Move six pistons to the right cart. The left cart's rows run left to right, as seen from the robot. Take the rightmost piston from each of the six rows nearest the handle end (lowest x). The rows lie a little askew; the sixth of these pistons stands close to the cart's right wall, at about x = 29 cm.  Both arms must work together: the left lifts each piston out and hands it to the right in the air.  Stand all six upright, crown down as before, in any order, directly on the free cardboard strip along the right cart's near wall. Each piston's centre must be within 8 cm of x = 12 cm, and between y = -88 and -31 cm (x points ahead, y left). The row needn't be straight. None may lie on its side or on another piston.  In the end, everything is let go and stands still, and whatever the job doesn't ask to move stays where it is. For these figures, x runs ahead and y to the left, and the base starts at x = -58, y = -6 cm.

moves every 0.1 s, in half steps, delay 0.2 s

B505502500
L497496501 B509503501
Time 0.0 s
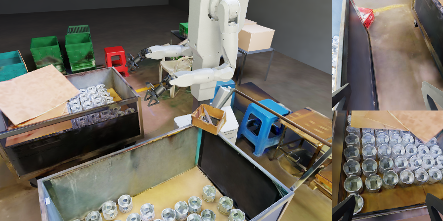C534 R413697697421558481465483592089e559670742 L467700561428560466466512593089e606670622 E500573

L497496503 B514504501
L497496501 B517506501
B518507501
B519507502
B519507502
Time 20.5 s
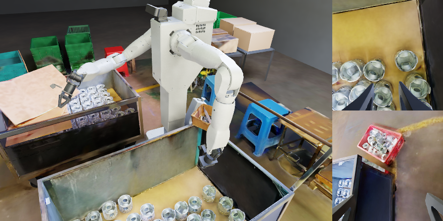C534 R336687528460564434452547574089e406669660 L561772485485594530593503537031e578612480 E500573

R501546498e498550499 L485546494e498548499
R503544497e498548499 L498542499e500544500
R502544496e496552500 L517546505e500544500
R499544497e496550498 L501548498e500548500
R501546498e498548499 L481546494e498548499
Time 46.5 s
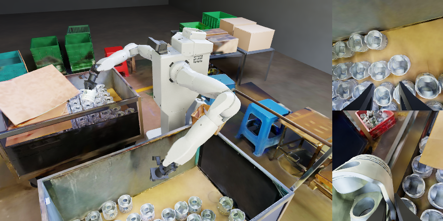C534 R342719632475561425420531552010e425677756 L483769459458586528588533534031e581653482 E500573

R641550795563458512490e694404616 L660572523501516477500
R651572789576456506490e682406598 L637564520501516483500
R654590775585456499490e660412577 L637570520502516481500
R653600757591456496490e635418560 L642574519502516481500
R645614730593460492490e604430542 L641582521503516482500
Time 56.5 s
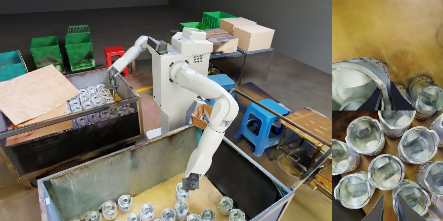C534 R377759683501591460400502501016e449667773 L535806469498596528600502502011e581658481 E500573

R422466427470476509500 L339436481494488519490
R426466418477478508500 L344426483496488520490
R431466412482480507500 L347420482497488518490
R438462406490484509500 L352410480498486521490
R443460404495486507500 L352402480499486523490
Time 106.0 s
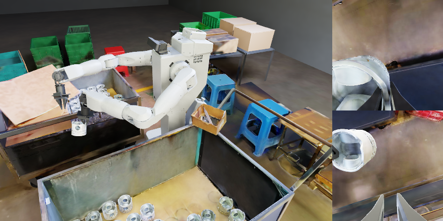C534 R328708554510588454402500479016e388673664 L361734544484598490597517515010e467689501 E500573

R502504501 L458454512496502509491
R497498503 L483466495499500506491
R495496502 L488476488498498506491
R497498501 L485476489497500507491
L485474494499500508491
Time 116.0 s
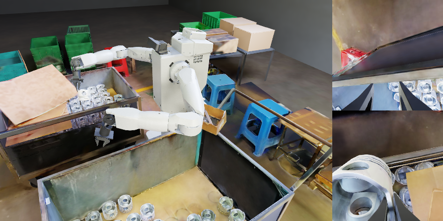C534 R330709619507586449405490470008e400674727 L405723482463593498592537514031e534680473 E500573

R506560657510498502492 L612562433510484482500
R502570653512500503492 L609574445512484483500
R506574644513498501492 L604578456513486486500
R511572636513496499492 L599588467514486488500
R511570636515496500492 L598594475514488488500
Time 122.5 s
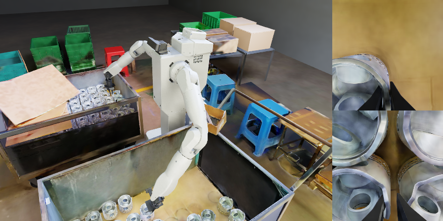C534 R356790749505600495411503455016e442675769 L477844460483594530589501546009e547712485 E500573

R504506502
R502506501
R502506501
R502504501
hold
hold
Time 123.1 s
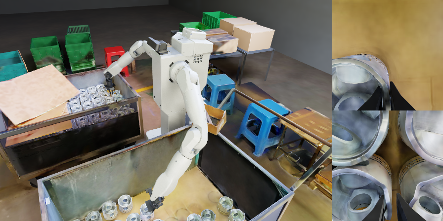C534 R356791750505600495411503455016e442675769 L477844460483594530589501546009e547712485 E500573

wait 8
R500492500 L500492500
R500480500 L502478501
R501462498 L501458503
R496444500 L503440499
R490420493 L489404489
R489406485 L482380486499498508492
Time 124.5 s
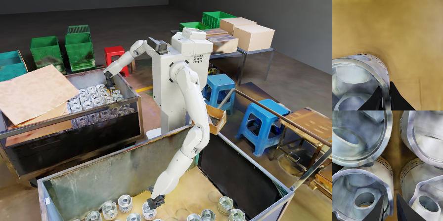C534 R357787749507600495411504455016e443674770 L481842464487594531590497544009e550708483 E500573

R478402454497502501500 L467354481499498508492
R471404431496502500500 L455344474496496509492
R463426404494500498500 L436342472493496510492
R457444382 L421344471494494513492
R455464367494500498500 L411350473495494511492
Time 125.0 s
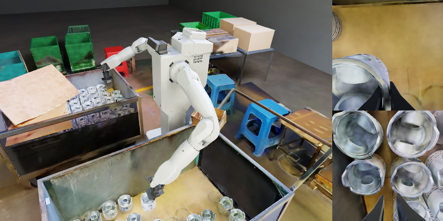C534 R353765741507600494410504457016e446670772 L479815463487594530589498545009e560691478 E500573

R457472362493500497500 L407354473494494513492
R457474366494500498500 L404356474494496513492
R458476369494500498500 L404354476494496513492
R461476368494500498500e436538446 L402354475494494515492
R462476366494500498500e438538441 L398354478496494515492
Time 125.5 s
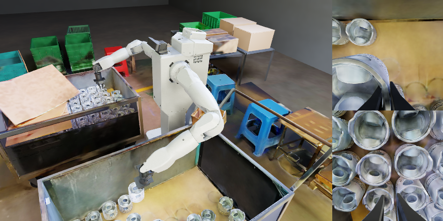C534 R344756711510599490409505458016e433674763 L462784459482595526587503549009e562681476 E500573

R470482361495502496500e436536436 L400354484496494515492
R477490360493502495500 L400356485496494515492
R479480356493500497500 L396354495495496517492e463514495
R478466364492500499500 L396354499497496518492e457518495
R476456368491502501500 L397358512499496517492
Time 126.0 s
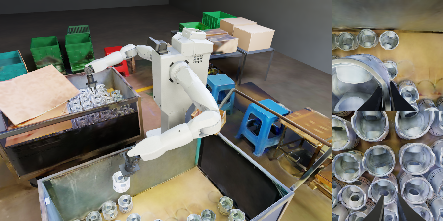C534 R336750681512598486409505460016e418680750 L443754456475594522584510553009e557679475 E500573

R482456368492502499500 L404368526500496515492
R485456372492502499500 L400376546497498516492
R485452367489502500500 L395372562497500518492
R488450366489504500500 L394392590495506517492
R486450370490504498500e454484424 L397416604490510513492
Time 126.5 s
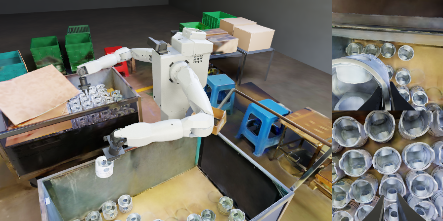C534 R331740651512597479407503462016e406682734 L422727461467592519580516557009e545682474 E500573

R488448371490504498500e456478420 L402452621486514507492
R481438372489504500500 L406472634485518504492
R480436369488506502500 L409484635483520504492e394536520
R482442370487506499500 L413490632481520503492e389534524
R483448371488506497500 L410498629480518502492
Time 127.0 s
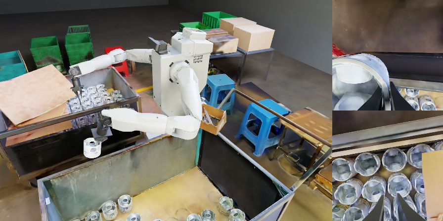C534 R327728621512595470406502467016e396679715 L402719487468594514585522548009e525687475 E500573

R483448371490506498500 L411506632480518500492
R484450369489506500500e476476398 L408502633478520499492
R486446366487506499500e479472395 L403498626478520501492
R489446369487506499500 L396494621476520501492
R492452366487506499500 L390496625476520501492e357476569
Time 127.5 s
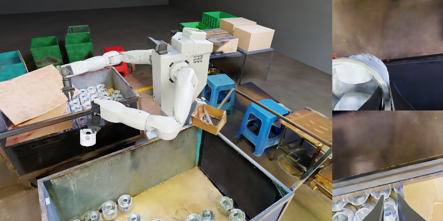C534 R323715591512591461404501473016e389676693 L386728517477597503593521531009e500693483 E500573

R506468368488506497500 L379494625476518501492e350466581
R518482373490506498500 L368490626476520501492e343460598
R534502399493504497500 L361476606480516502492e352454602
R543518425 L360464588481514503492e364450605
R536530461 L377456565485510504492e391450588
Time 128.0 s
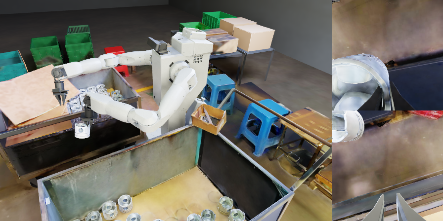C534 R322706562510587451402499479016e388673670 L368734539483598492597518517009e474691496 E500573

R524530484 L395452542491508507492e415452570
R512518498 L431452525494504508492e450464540
R501506503 L464456508498502510492
R497500503 L484468491497500507492
R497498501 L488478486498498506492
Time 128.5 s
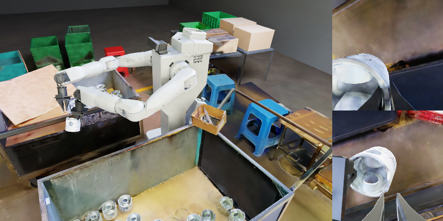C534 R329711554511586451402501478016e389677666 L350731551483598487598518509009e456685511 E500573

L487478490498500506492
L484474496499500508492
L486476496499500506492
L490484498
L496494500
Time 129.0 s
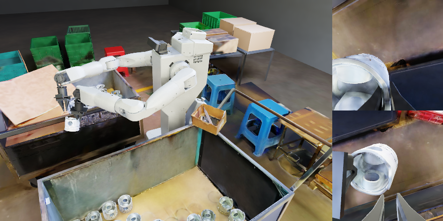C534 R329711554511586451402501479016e389677666 L349730549482597486598519510009e456684510 E500573

hold
L500506500
L500506500
L500504500
L502504501
L502504501
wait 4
R500502500497500501520
R500502500497500501520
R500504500500500500512
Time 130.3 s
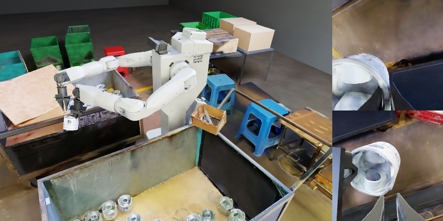C534 R329711554511586450402500479019e389677666 L349728549481597486597521510009e456683510 E500573

R500508500
R503504497
R503504499
R502508490
R505514478501500498500
R507526468
R511536463503498497500
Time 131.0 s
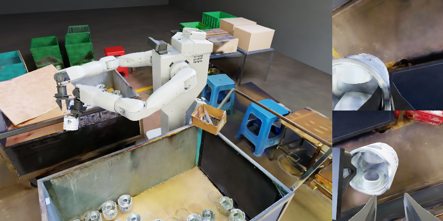C534 R328710554510586450402500480035e389677666 L349728549481597486597521510009e456683510 E500573

R509544465
R504544469
R502538475
R500534480
R500522489
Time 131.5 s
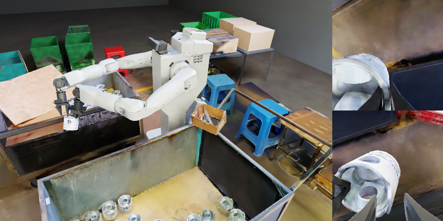C534 R329717547512586451402502480035e390679658 L349728549481597486597521510009e456683510 E500573

R501510494
hold
hold
hold
R500502500499500502465
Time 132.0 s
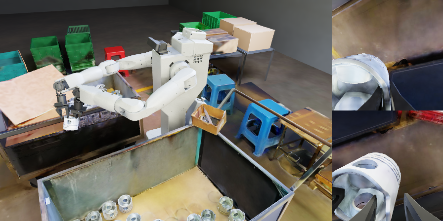C534 R329721545512586451402502480035e391681656 L349728549481597486597521510009e456683510 E500573

R500502500499500502465
R500502500500500500479
R500500500500500500486 L501504503
R499502502500500500486
R499502502500500500486
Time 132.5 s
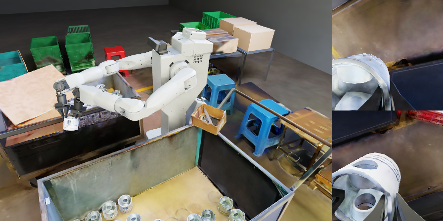C534 R330721544512586451402501480014e391681656 L349728549481597486597521511010e456683510 E500573

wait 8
L500502500500500500523
L500502500500500500523
R502502501499500497488 L501504498500498500519
R500488496494502498491 L503516497
R501484492496500500491 L507518499
R502486494497500501491 L505514498
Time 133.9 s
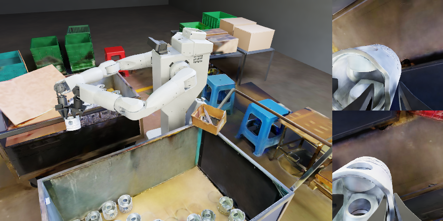C534 R329724546511587453402502480009e391682656 L348725550479597486597522508031e456682510 E500573

R502492496 L504510500
L508500501499500502500
L514492502499502508500
L522468505499502513500
L527448507499502513500
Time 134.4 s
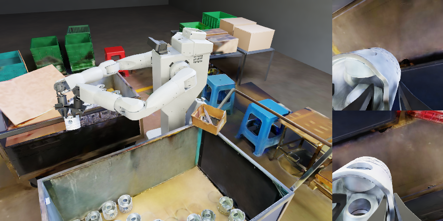C534 R329723545511587452402501480009e391682656 L348725550478596486597524509031e457681509 E500573

L530420500497504512500e525450461
R496502500 L533398494495506511500e524432460
R480504502 L527426442489518515500
R469502502 L518474392482530521500
R461490529499498502491 L533532362486526513500
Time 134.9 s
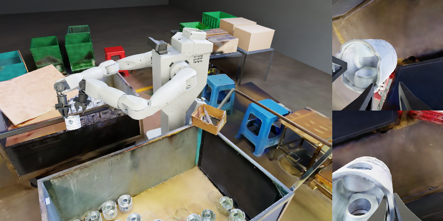C534 R330722544511587451402501480009e391681656 L355710550467593484594534503031e464676501 E500573

R464478550498496504491 L553564355490518504500
R479472574498494504491 L561558367495514502500
R483478575 L542532422497508501500
R487480592500498504491 L545528421497506501500
R493488571 L526514461499508502500
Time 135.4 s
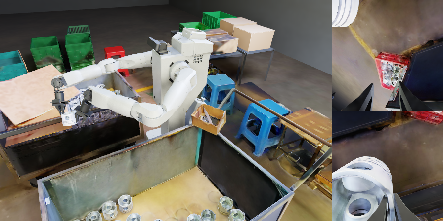C534 R322718553509586451403497477009e390679660 L363715521456588483589542484031e484677486 E500573

R503484578499496502491 L544524438500506500500
R502488566 L532522451
R512484579498494504491 L546528428501504498500
R507490570e502490577 L532518455
R510490589500496504491e505488594 L548524438502502496500e562518483
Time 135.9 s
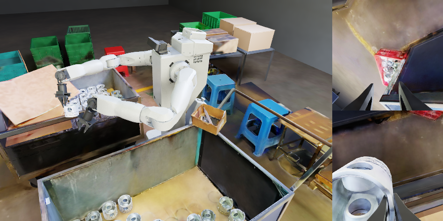C534 R321713570507587451403494476009e388677679 L371718508453587484587543478031e498678480 E500573

R503494575 L534518456e542518490
R502486592500498504491 L551532437502502496500
R501492572 L539528456
R513492586501494503491 L554528436504502495500
R508496569 L537518455
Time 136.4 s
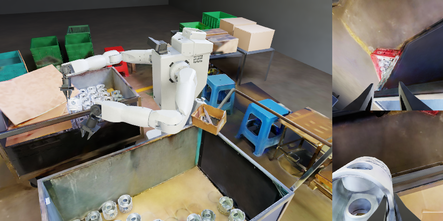C534 R323710589505587451404491474009e390675697 L379721495454587486587543477031e509679476 E500573

R510498587501496503491 L551524437503502497500
R504500567 L536518457
R506506596503496503491 L553526438502500494500
R505512626505494504491 L570530419505500493500
R507524651507492503491 L585538404506500492500
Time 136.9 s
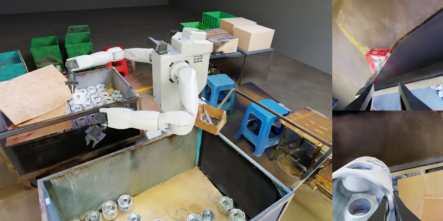C534 R325708606504588452405488470009e394674714 L390726483455589489588541476031e522679474 E500573

R500538668511496500491 L595542386504498491500
R490550665512498503491 L594542392507498490500
R493554654511494500491 L590542402508500491500e565506502
R500558646512492498491 L590546406508500491500e558508503
R497562643513494499491 L594554408509500489500
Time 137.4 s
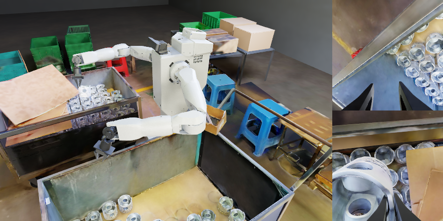C534 R325713640504590458408487463009e404673734 L409733461461592494590536477031e538677472 E500573

R497564643514494497491 L603564407511498485500
R501564644515494496491 L600560408511498485500
R501562650514496497491e540496548 L594560418513498486500
R504560652514496497491e541494546 L593564427513498486500
R509548652513498499491 L589584449517500481500
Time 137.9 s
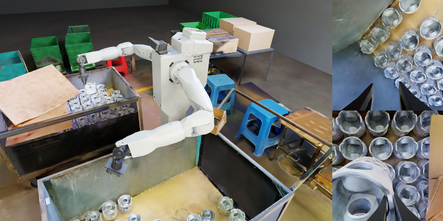C534 R325726673508594468412492454009e414673746 L431745439470595502593530479031e548677473 E500573

R507534651513498501491 L586596467518500477500
R515534652513496499491 L558610512521502476500
R524540656514496497491 L533618549520504478500
R530538659514498497491 L502614586521506483500
R531532659512498498491 L488610599518506484500e458560510
